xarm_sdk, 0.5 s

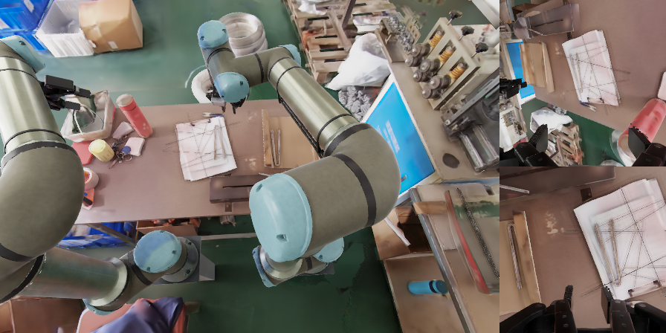R 477 24 261, 11 -5 -99, 18 98 -3, 34. L 427 458 381, 26 -66 -70, 11 74 -66, 88. Camera -118 -20 935, 46 -2 -89, -6 -100 0
right.set_servo_cartesian([477.0, 23.9, 261.3, -178.5, 6.8, 170.0])
right.set_gripper_position(331)
left.set_servo_cartesian([426.9, 458.5, 381.0, -136.8, 15.5, -174.3])
left.set_gripper_position(850)

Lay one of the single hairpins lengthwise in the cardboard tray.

right.set_servo_cartesian([512.4, 144.9, 160.1, -178.2, -0.5, 166.4])
right.set_gripper_position(108)
left.set_servo_cartesian([427.0, 458.6, 381.2, -136.9, 15.4, -174.2])
